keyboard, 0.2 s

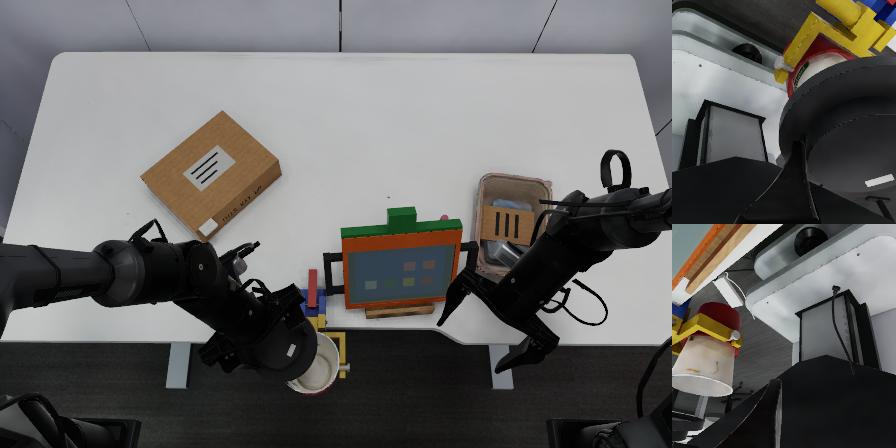R 181 718 129, -41 80 -43, 77 6 -64, 90. L -88 707 124, 35 92 -16, 82 -22 53, 65. Camera 857, -1 92 39, 100 1 0

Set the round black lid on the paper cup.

L> d5 f3 s3 k1 e1 x5
